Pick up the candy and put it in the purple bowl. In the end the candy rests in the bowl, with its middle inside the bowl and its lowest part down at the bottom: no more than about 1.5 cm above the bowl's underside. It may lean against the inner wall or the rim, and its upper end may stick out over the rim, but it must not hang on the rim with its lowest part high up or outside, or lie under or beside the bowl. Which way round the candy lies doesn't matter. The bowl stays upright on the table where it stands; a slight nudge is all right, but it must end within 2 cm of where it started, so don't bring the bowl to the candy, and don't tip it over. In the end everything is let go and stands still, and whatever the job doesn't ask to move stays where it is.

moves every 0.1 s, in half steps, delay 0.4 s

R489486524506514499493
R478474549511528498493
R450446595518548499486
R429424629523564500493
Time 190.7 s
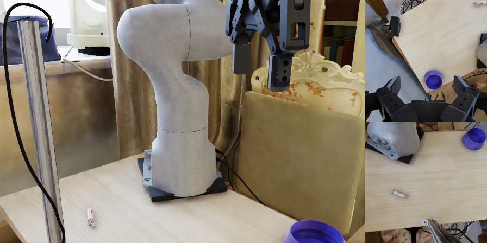C518 R525525350501600503474498596085e494442464

R410410645520570500486
R402408649516570499493
R401422640510568500486
R399438629507566500493
R395462611506564502486
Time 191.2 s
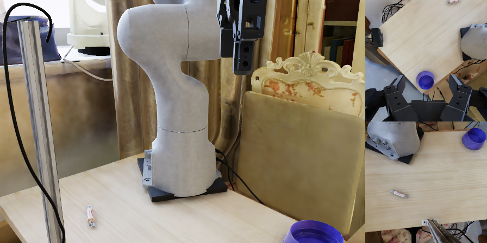C518 R517518362501599513496487599071e495446471

R391480600506564505493
R386506587505566504486
R385528578506566502493
R382556576504566501486
R383578577504564498493
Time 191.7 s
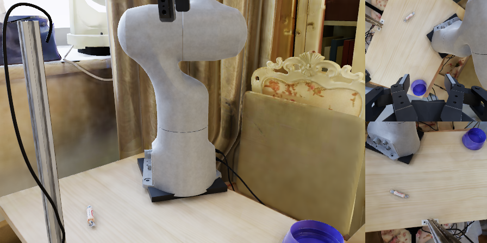C518 R501505384507598518533480592057e502459488

R386602577501558498486
R389618574497554498493
R400636562492542497493
R410648555490534497500
R427660530488518496500
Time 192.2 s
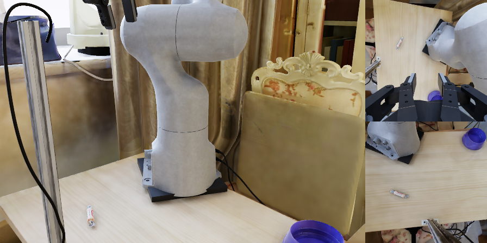C518 R475510399515597516570478568036e515466493

R440668512486508495500
R457676484489500494500
R468682466495496494500
R488688450505502494500e372382417
R502694441515506494500e329354372
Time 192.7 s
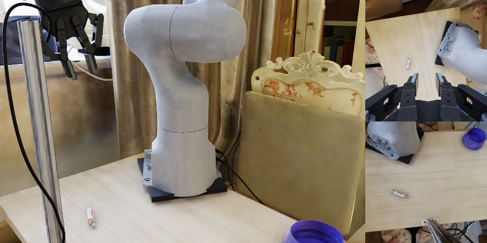C518 R456534409521598506584479550029e522468493

R517680445525518497500
R525666454534526501500
R519628479536526505500
R510596497534522508500
R500558510524514505500
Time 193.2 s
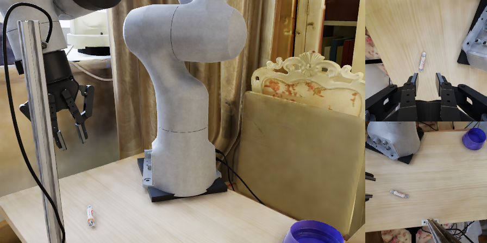C518 R453566399524597495586481548029e509458486

R497530510513510503500
R496512509507508500500
R495504504503506500500
hold
hold
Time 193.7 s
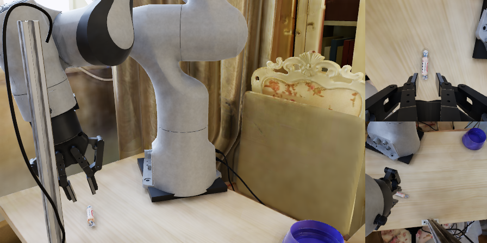C518 R457585393522597508591477534029e487441460

hold
hold
hold
hold
hold
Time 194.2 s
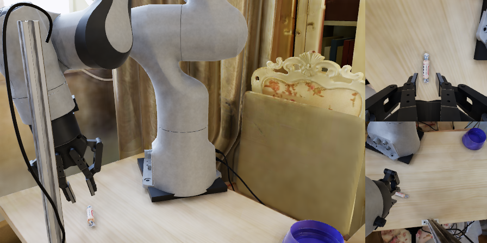C518 R456586394522597508592477531029e487440457

hold
hold
hold
hold
hold
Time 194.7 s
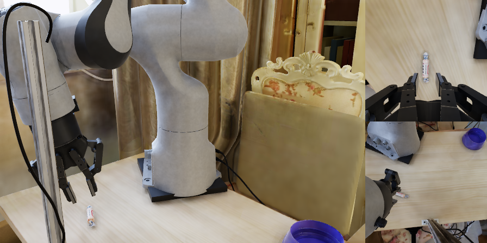C518 R456586394522597508592476530029e486440457

hold
hold
R503512502
R502524507498502499500
R506536509
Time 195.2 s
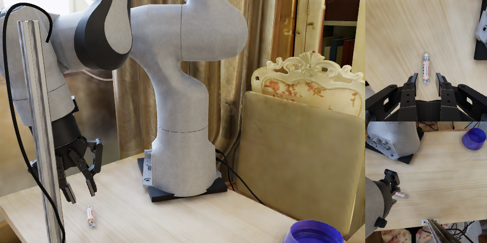C518 R456586394522597509592476530029e486440455

R509540512
R510538513
R510532513503494500500
R510526513500494500500
R513524510500494500500e485498466
R516522509498494499500
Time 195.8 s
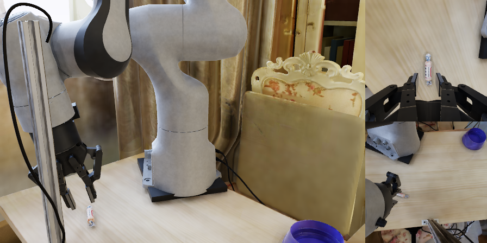C518 R456590394522597507593477528029e483439450

R517520508498494496500
R518518506498494496500
R516512505498494496500
R514508505500494497500
R514506505
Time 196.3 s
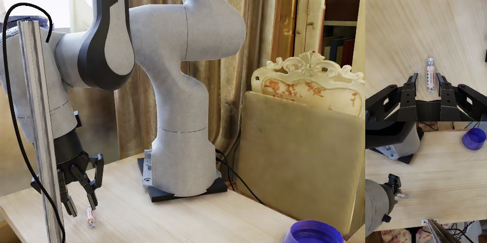C518 R456595395521597508593477528029e481437441

R514504505
R514504505
R514504505
R512502504
R509502502
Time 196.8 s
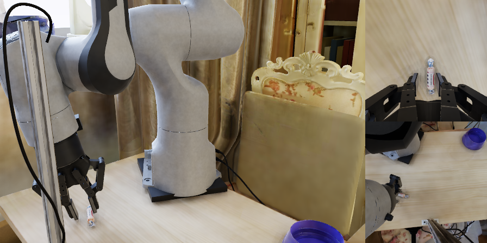C518 R456596395521597509593477528029e479437438

hold
hold
hold
hold
R498500499500500500471
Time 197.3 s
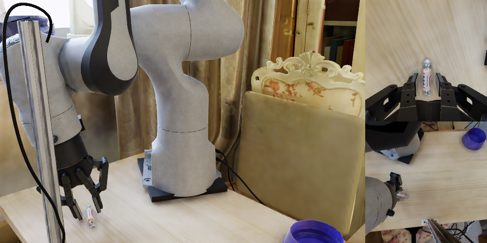C518 R458597396522597509592476530029e479437438

R498500499500500500471
R497500500500500500472
R497500500500500500487
R497500500500500500488
R497500500500500500488
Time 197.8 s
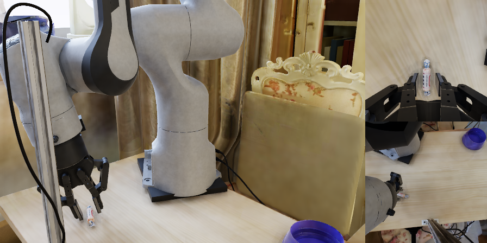C518 R458597396522597508592476530021e479437438

R497500500500500500488
hold
R494484501498506499490
R490466500496510495490
R480426507496520492490
R472390507496528489490
R463356509494532495490
R455336513493534502490
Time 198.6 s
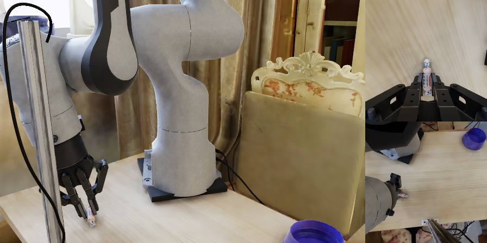C518 R457596396523597508592476530012e480438440

R462328527498536509490
R471330541506536515490
R488334546513538520490
R502340547519540522490
R521344536522548524490
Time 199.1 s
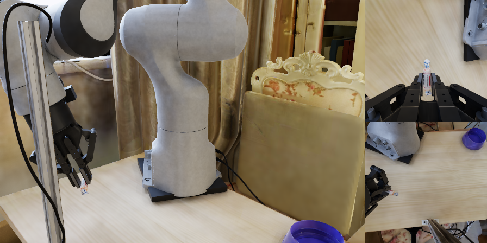C518 R455583400531595508593468518012e491441461

R533348530523554525490
R545358517522558527490
R551366509521560529490
R560382498518558529490
R566396490515554529490
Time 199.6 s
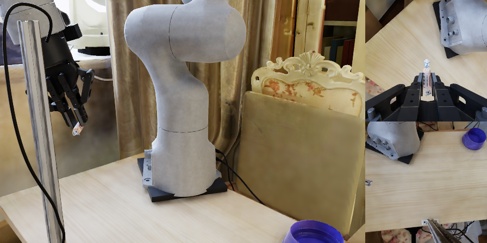C518 R454552407526596510596475493012e517455483

R573420477512544527490
R579440469509536524490
R587470458507520520490
R596492450507508518490
R610524445506492515490
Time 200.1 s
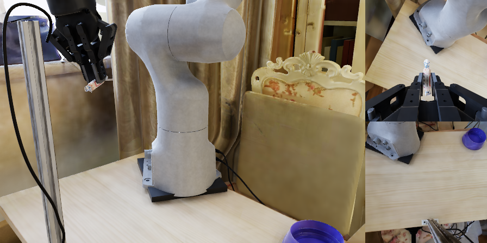C518 R466531403518598513592489462012e529463487

R619546443505480514490
R628570444503468512490
R632584445504460511490e428470498
R635596452504454511490e423446472
R635602455507450510490
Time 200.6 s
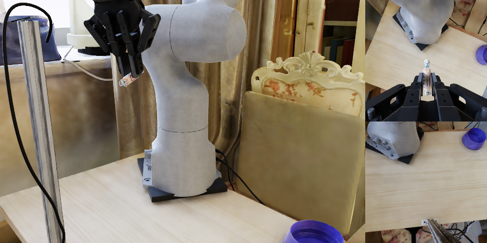C518 R485529391512598516591495460012e528465488

R630604458506446509490
R630604458506442509490
R628606457504436508490
R630610455501434506490
R633614458499430502490
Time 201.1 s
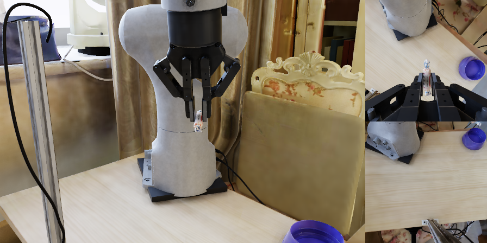C518 R510543381506599516599496487012e515461489

R642616459498428499490
R639612470497430498490
R636606480496434495490
R607584491498448496490
R580560493498462496490
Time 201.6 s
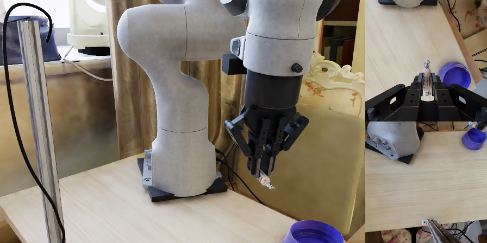C518 R536566373496599511594500534012e507441462

R549532492498478499490
R525510487497488500490
R511496486498492503490
R505490484496494502490
R504490485496496502490
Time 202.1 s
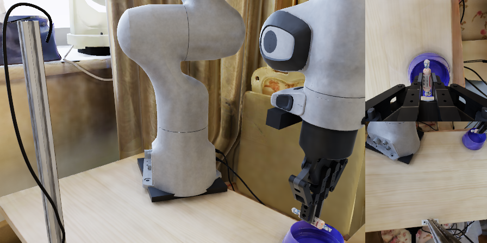C518 R556583371497600507577498564012e515434431

R503490487
R500490487
R499492492
R496494495
R496496499
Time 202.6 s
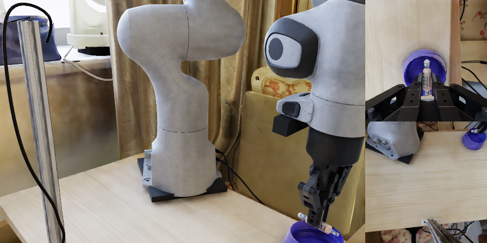C518 R558585371497600507574497567012e516434427

R496496502
R498496503
R498496503
R498496503
R499496502
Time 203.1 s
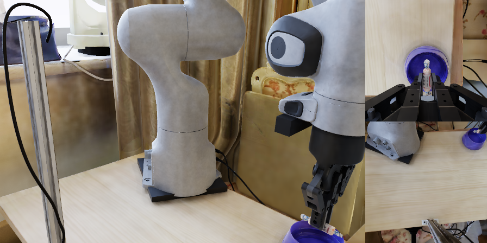C518 R558584369497600506574498568012e516434427

hold
hold
hold
hold
hold
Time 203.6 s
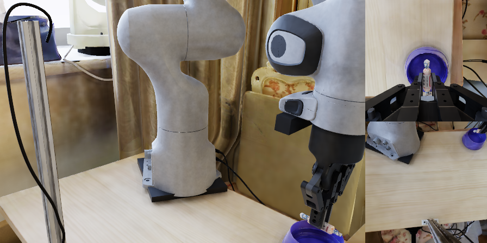C518 R558584370497600506574498567012e516434427

R500512503
R502522504
R503536502
R506546502
R507546500
R509548502504502495490
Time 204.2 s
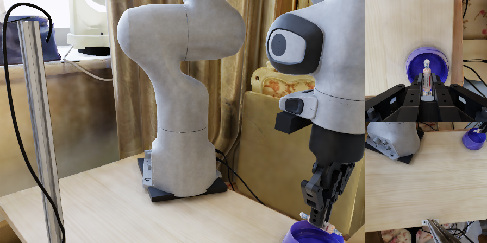C518 R558583370496600506574499567012e516434427

R510544500505502494490
R511542498505502494490
R513534500505502494490
R513534500505502494490
R513532500503502492490
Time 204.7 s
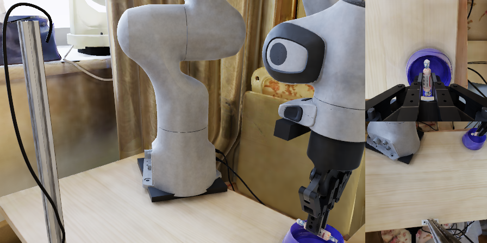C518 R557587370494600504574502568012e517435423

R513530500503502492490
R512528501503502492490
R508526503505502494490
R506522502505502494490
R506520499505502494490
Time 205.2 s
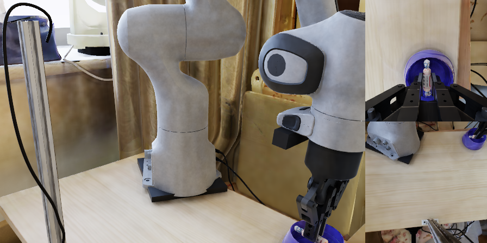C518 R557591370493600504574502568012e517435417

R507518498502502494490
R507518498502502494490
R507518498503502492490
R507518498503502492490
R506518499505502494490
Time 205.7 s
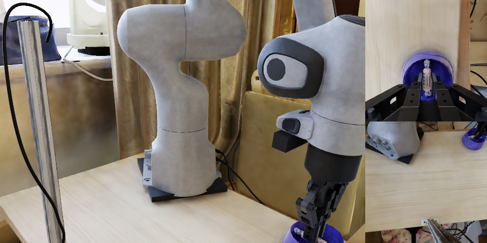C518 R557592371493600505574502568012e517436415

R502514501
R503508500
R502502497
R504496495
R504496495
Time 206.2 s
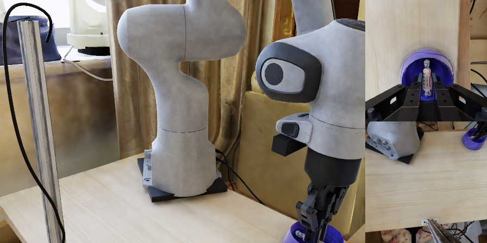C518 R557594371496600505575500566012e517436412

R502496497
hold
hold
hold
hold
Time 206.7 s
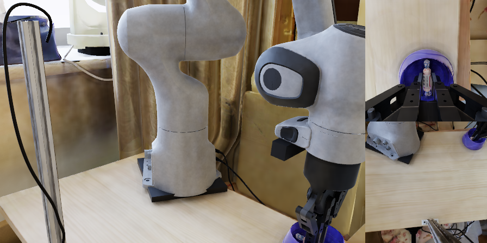C518 R558595371497600507574498567012e517437410

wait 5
R499498502499500502514
R499496502499500502511
R498480503499500502511
R498466503
R498436503
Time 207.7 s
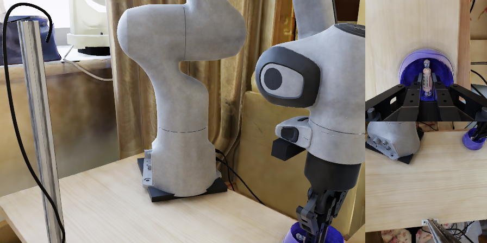C518 R558595371497600507574498567012e517437410

R497410500494498501500
R497394498492496501500
R496388495490496503500
R492402494490498503500
R490422493492500501500
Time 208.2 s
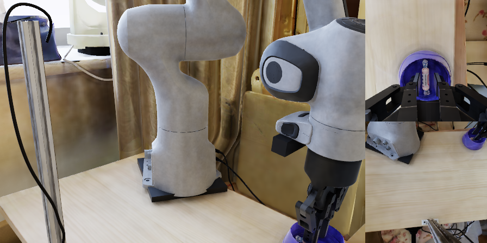C518 R558591371497599510575495566023e517436416

R489448494493500500540
R490470497496500499540
R490486500497500500540
R492494501497500500540
R493498502498502499537
